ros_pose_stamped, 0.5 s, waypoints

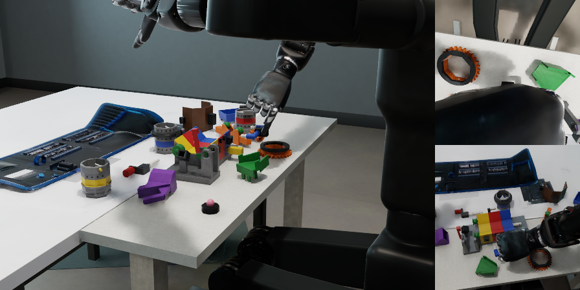R 358 18 89, 8 1 -100, -26 96 -1, 17, tips -33 90 167, -36 132 177, -33 94 115, -52 95 113, -70 99 108. L 525 274 344, 61 -28 -75, 51 -59 63, 86, tips 2 72 167, 4 172 177, 14 99 111, 32 102 111, 50 107 111. Camera -226 1169 466, 50 -81 -30, -85 -53 0
right_pose: {position: {x: 0.3578, y: 0.0176, z: 0.0894}, orientation: {x: -0.134, y: 0.990, z: -0.001, w: 0.038}}
right_gripper: {position: 0.0167}
right_thumb: {thumb_x: -0.0328, thumb_y: 0.0895, thumb_z: 0.1670}
right_index: {index_x: -0.0356, index_y: 0.1319, index_z: 0.1770}
right_middle: {middle_x: -0.0332, middle_y: 0.0937, middle_z: 0.1152}
right_ring: {ring_x: -0.0519, ring_y: 0.0947, ring_z: 0.1126}
right_little: {little_x: -0.0702, little_y: 0.0987, little_z: 0.1085}
left_pose: {position: {x: 0.5247, y: 0.2744, z: 0.3438}, orientation: {x: 0.858, y: 0.370, z: 0.239, w: 0.264}}
left_gripper: {position: 0.0859}
left_thumb: {thumb_x: 0.0022, thumb_y: 0.0721, thumb_z: 0.1665}
left_index: {index_x: 0.0037, index_y: 0.1722, index_z: 0.1767}
left_middle: {middle_x: 0.0135, middle_y: 0.0990, middle_z: 0.1113}
left_ring: {ring_x: 0.0321, ring_y: 0.1021, ring_z: 0.1107}
left_little: {little_x: 0.0497, little_y: 0.1072, little_z: 0.1106}

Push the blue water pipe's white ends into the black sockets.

right_pose: {position: {x: 0.3712, y: 0.0448, z: 0.0644}, orientation: {x: -0.112, y: 0.993, z: -0.018, w: 0.041}}
right_gripper: {position: 0.0000}
left_pose: {position: {x: 0.5246, y: 0.2743, z: 0.3438}, orientation: {x: 0.858, y: 0.370, z: 0.239, w: 0.265}}
left_gripper: {position: 0.0860}
left_thumb: {thumb_x: 0.0022, thumb_y: 0.0719, thumb_z: 0.1665}
